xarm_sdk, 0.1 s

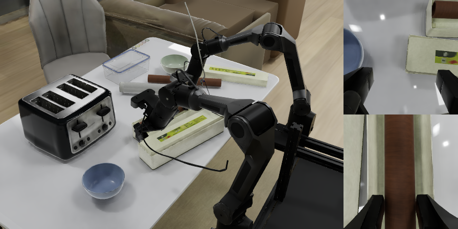R 394 -93 77, 11 40 -91, 96 -28 0, 33. L 325 201 175, 46 -12 -88, -26 -97 -1, 71. Camera -233 948 939, 43 -67 -60, -84 -54 0
right.set_servo_cartesian([393.8, -93.3, 77.5, -179.7, -24.5, 73.7])
right.set_gripper_position(322)
left.set_servo_cartesian([325.4, 201.2, 175.0, -179.6, -28.5, -15.1])
left.set_gripper_position(685)

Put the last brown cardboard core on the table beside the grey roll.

right.set_servo_cartesian([405.8, -104.4, 124.6, -180.2, -24.1, 71.9])
right.set_gripper_position(215)
left.set_servo_cartesian([325.4, 201.2, 175.2, -179.5, -28.5, -15.1])
left.set_gripper_position(681)
